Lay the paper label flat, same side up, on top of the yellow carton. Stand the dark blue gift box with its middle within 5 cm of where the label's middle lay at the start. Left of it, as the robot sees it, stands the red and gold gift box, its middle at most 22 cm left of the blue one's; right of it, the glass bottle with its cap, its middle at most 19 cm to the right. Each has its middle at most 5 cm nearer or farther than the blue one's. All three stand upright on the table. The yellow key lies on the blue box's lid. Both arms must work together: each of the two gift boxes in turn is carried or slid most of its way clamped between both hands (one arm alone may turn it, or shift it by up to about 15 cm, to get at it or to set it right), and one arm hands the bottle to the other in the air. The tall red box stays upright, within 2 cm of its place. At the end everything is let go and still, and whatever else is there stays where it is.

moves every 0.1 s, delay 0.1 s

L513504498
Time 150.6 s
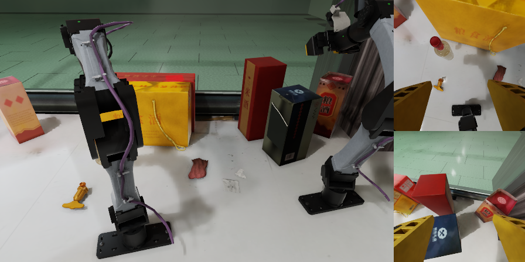C533 R605552460481555581597500522093 L432581416491589545597498523093

L526508497499501501500
L544513494499502501500
L551511491501501503500
L555513488502500503500
L556515489503498503500
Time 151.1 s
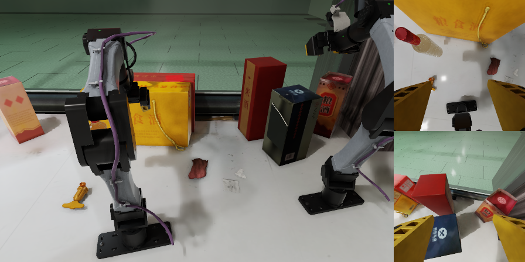C533 R605552460481555581597500522093 L449588414496591541599498513093

L555518490504497502500
L554519491505495502500
L554520492507494501494
L556520493508494500494
L557522493510494499493
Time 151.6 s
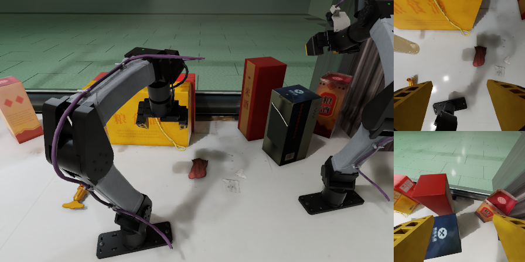C533 R605552460481555581597500522093 L477599408498592540600502500090

L559524493510493499500
L561528493510493499494
L563529493511493499500
L563529492513493498500
L563529491515494497500
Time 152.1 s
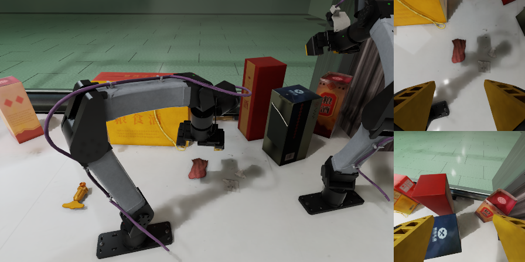C533 R605552460481555581597500522093 L505612400499590545600504494081

L558534493515494496500
L554538496516494495500
L539541504514494495500
L529541510512495495500
L515533515510495496500
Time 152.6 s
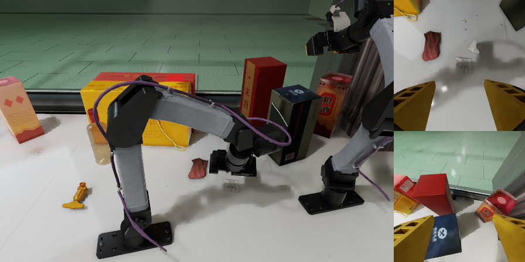C533 R605552460481555581597500522093 L527630394500584554600504494081

L509525516509496496500
L505512514507497497500
L502503510506498498500
L500498509506498500500
L496499508505498502500
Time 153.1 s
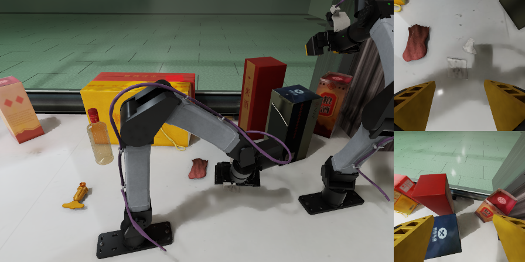C533 R605552460481555581597500522093 L531639396504582557600499495081

L493499508505497503500
L493500507504498503500
L493500507504498504500
L492500507504498504500
L492500507504498504500
L492500507504498504500
L492500506504498504500
L492500506504498504500
L492500507504498504500
L492500507504498504500
L492500507504498504500
L492500507504498504500
L492500506504498504500
L493501505503498504500
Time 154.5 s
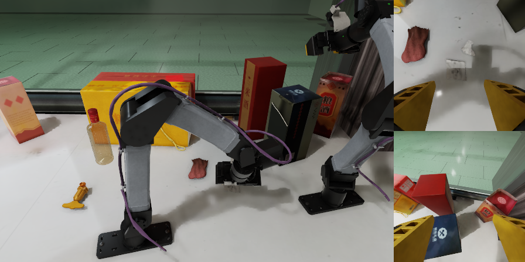C533 R605552460481555581597500522093 L532638397504581559600498495081

L494501504502498503500
L495501503501499503500
L495500502
L495500502
L495500502
L496500502
L496500502
L494507508502498502500
L493513515503498503500
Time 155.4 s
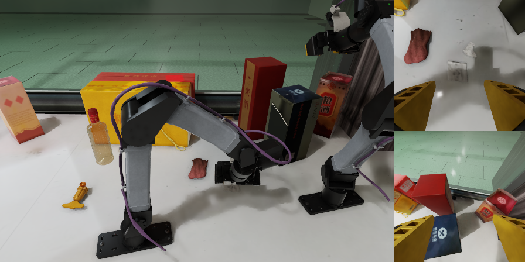C533 R605552460481555581597500522093 L531639398503580560600499496081

L494522520503497502500
L498526523503499502500
L502525519
L504524516
L505519510502502499500
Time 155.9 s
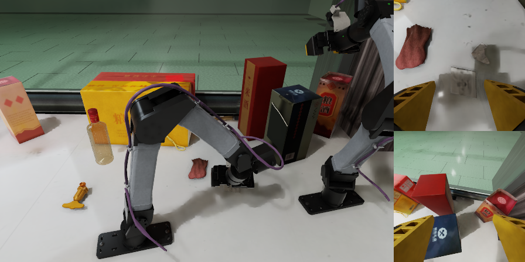C533 R605552460481555581597500522093 L528648404498579561600502501081

L505515507
L502512503500501500500
L500511499499502501500
L495513495496502504500
L491516492494502506500
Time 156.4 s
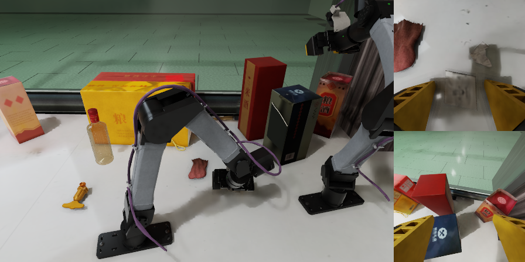C533 R605552460481555581597500522093 L530653406500578562600499500081

L490516492494502506500
L491516492494502506500
L491516492494502506495
L491516492494502506495
L492515492494502505495
L492515492494502505495
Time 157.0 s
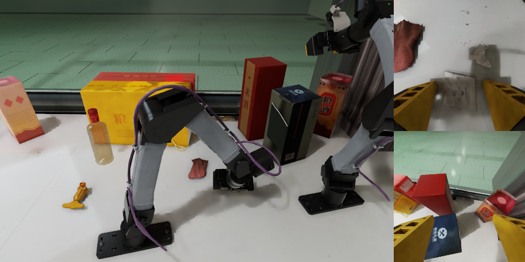C533 R605552460481555581597500522093 L530653406501578563600499500076

L492515492494502505495
L492515492494502505495
L491515492494502505495
L491516491494502505495
L491516491494502506495
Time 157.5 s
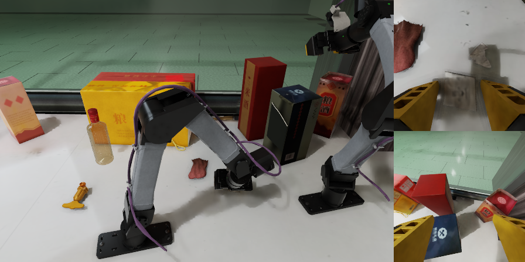C533 R605552460481555581597500522093 L530653406501578563600499500068

L491515491493502505495
L492515491493502505495
L492515491493502505495
L492515491493502505495
L492515491493502505495
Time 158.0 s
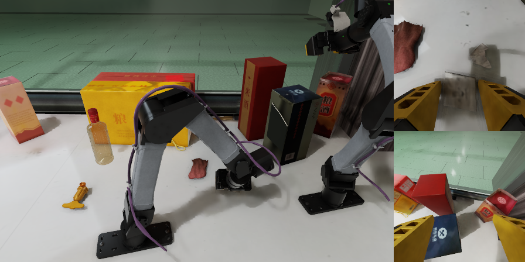C533 R605552460481555581597500522093 L530653407501577563600499500060

L492515491493502505495
L492515491493502505495
L492515491493502505495
L492515491493502505495
L492515491493502505495
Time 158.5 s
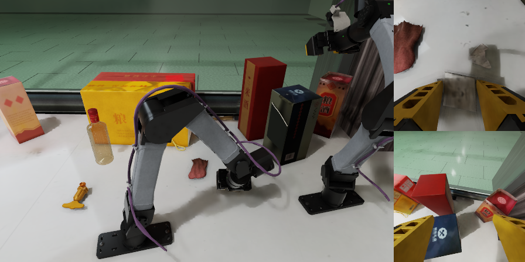C533 R605552460481555581597500522093 L530653407501577563600499500054

L492515491493502505495
L492515491493502505508
L492515491493502505500
L492515491493502505500
L492515491493502505500
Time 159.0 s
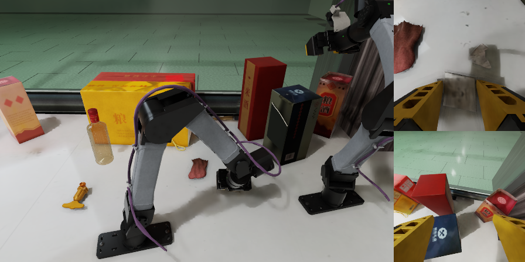C533 R605552460481555581597500522093 L530653407501577563600499500054

L492515491493502505500
L492515491493502505500
L492515491493502505500
L492515491493502505500
L501503497497502502500
L510491503502502498500
L510483503502502498500
L509476502
L509462503
L509450504
L504436509501500497500
L497429513
L484426521500498500500
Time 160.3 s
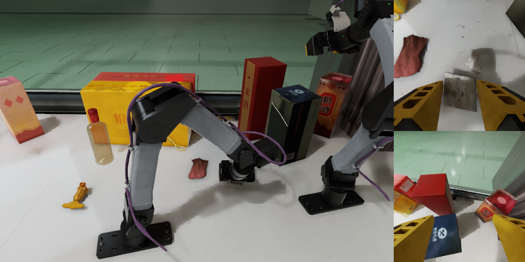C533 R605552460481555581597500522093 L532642408501577564600498500054

L474426525500497502500
L466426529499497503500
L462427531498498503500
L460428531498499502500
L460428530498500502500
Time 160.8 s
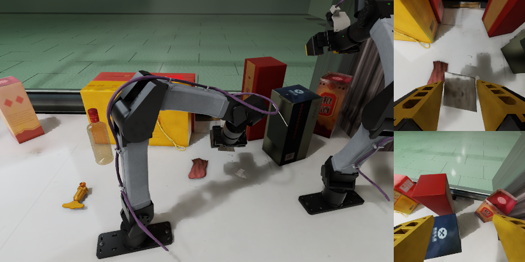C533 R605552460481555581597500522093 L522618422495578563600499509054

L459430529499501502500
L459431529499501501500
L456435529500501501500
L456439530499501501500
L455449533499501502500
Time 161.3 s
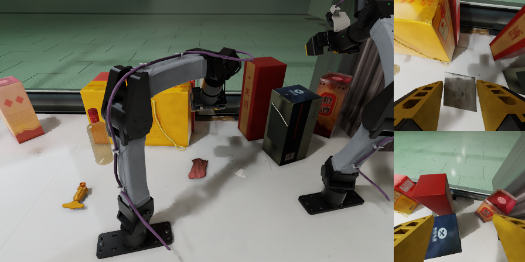C533 R605552460481555581597500522093 L505593439491577563599498516054

L456457535498502503500
L455466537497502504500
L455468539498503503500
L454472540499503502500
L453476540499504501500
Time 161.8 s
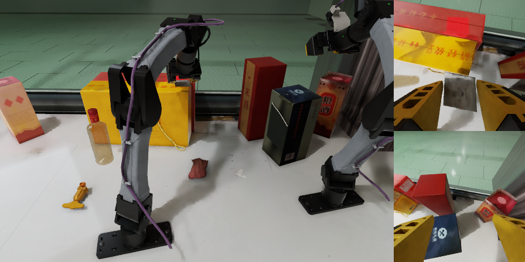C533 R605552460481555581597500522093 L483577458485577562597500523054

L456486539500505500500
L460495537500506500500
L471511528499507500500
L482518525501507500500
L496522515502507499500
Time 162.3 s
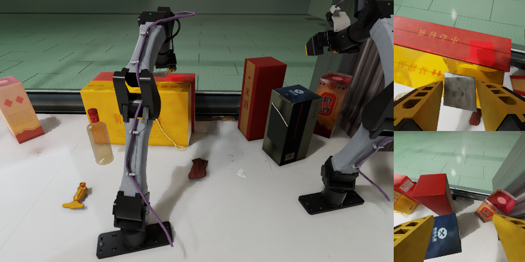C533 R605552460481555581597500522093 L463579474483579559597502525054

L504510512508506498500
L507487508515505497500
L507490509513504498500
L507493507508504498500
L506497505504504498500
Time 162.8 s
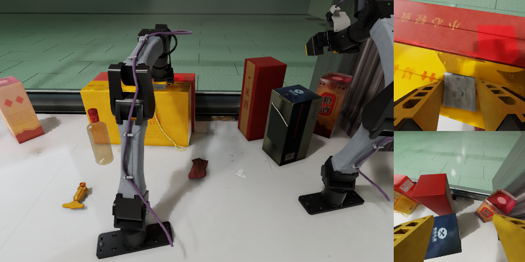C533 R605552460481555581597500522093 L461590475484580558597503523054

L506502503501504498500
L506506500499503498500
L506506500498503499500
L506505500498503499500
L506505500499503499500
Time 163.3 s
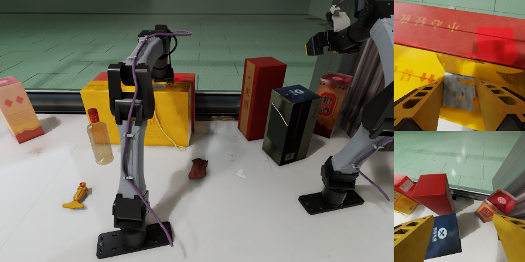C533 R605552460481555581597500522093 L461590476485579559597502522054

L506505500499503499500
L506505500499503498500
L506505500498503498500
L506504500499503498500
L506504500499503499500
L506504500499503499517
L505504500499503499517
L506506499498503499510
L507506498497503498500
L507506498498503498500
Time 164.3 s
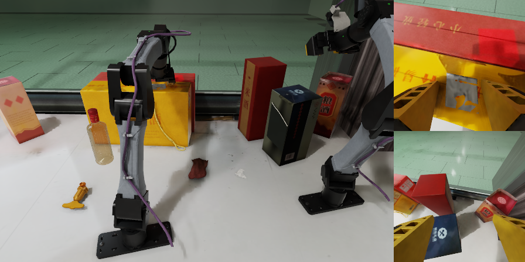C533 R605552460481555581597500522093 L460590476484579559597502523070

L507506498498503498500
R505506502498499499500 L508484500503504498500
R511512503497499498500 L508461502508504497500
R517521505495498497500 L510452503509504496500
R518528506493496497500 L511448503509505496500
R520534508491493496500 L523455493505509498500
R522536509491491496500 L534464483501513499500
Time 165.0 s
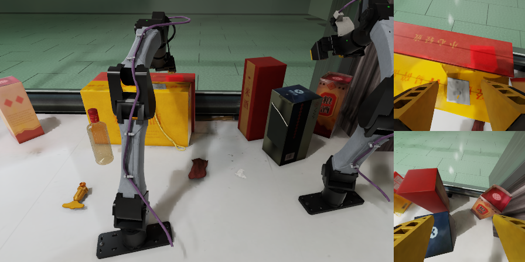C533 R612557462486559579598497520093 L462577478488574566598497521070

R523540508490489496500 L555479475500521501500
R523544507490488497500 L573489471501528501500
R521547504490486498485 L581499469503532501500
R519550501490485499485 L582486474512534499500
R513551497490484500477 L581478479520534496492
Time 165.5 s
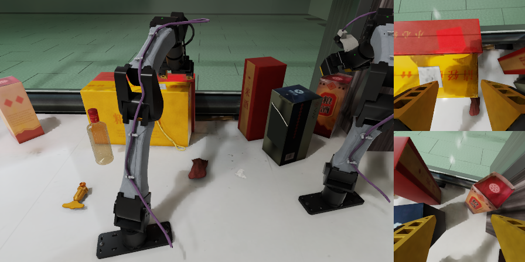C533 R625573466485570570596495526083 L484582469502581559600501494070

R507553494491483500485 L582476483523534494492
R498554490491482501478 L583482485524534493492
R494554488491482502485 L584486487524534492500
R489552489491482502478 L582492487523534490494
R487551489491482503485 L581493486524534489495
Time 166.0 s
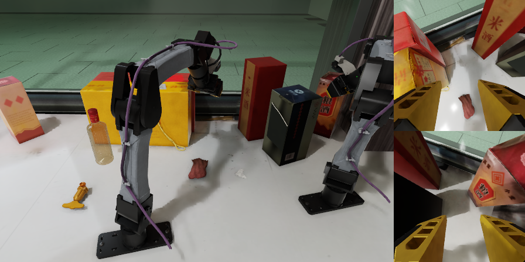C533 R629595463475580555591499542048 L512593459527576559589503455059

R484551489490482504478 L579495485524533488493
R481551489489482505485 L579495483525533487495
R479550490488482506491 L578495482526533486500
R476548490488482506500 L578498482526533485500
R477543491488484506500 L577502483525532485500
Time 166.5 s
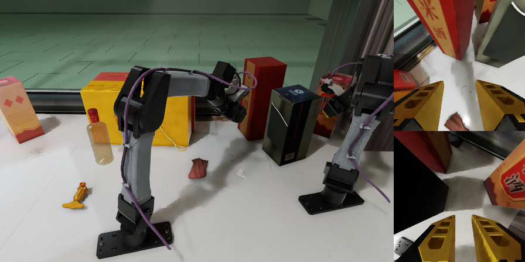C533 R624615459464586536581510558022 L538610449552568552566507425051

R479539490488485506500 L576509484524531486500
R481533491489488505500 L569511485522527488500
R482530490489490504500 L561508486521523488500
R483524491491492504500 L551497492519518488500
R485520492493494503500 L543490496516514489500
